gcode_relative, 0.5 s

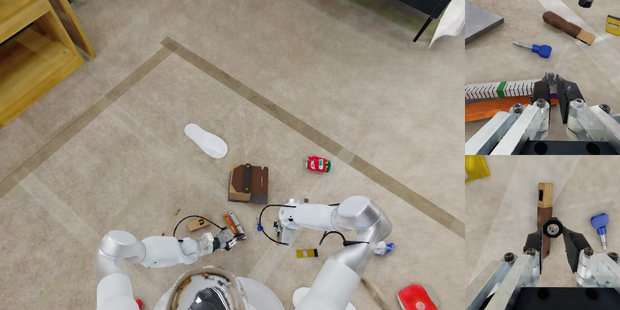R 373 -279 82, 0 1 -100, 17 99 1, 21. L 363 -110 52, 31 -81 -50, -90 -41 12, 9. Camera 80 -30 1531, 43 -2 -90, -1 -100 2

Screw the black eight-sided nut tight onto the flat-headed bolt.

T1 G91 G1 X0.0 Y0.0 Z0.0 A0.0 B0.0 C0.0 S0.0
T2 G91 G1 X0.1 Y1.4 Z-1.1 A-8.8 B-6.6 C-2.9 S7.4
